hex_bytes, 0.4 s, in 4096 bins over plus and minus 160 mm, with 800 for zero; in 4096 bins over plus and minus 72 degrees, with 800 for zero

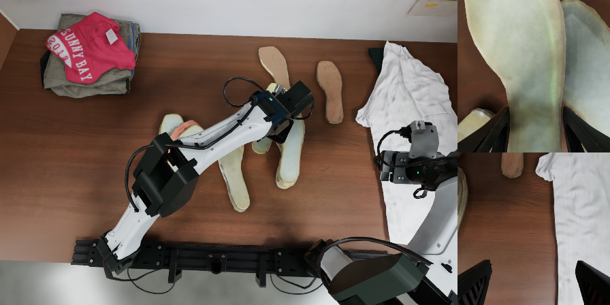R 395 623 182, 0 89 46, 100 1 -3, 81. L 117 722 315, 11 94 32, 90 4 -43, 51. Camera 810, 0 95 31, 100 0 0

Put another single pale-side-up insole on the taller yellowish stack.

80080080080080080028D617B307BC8677F475E859
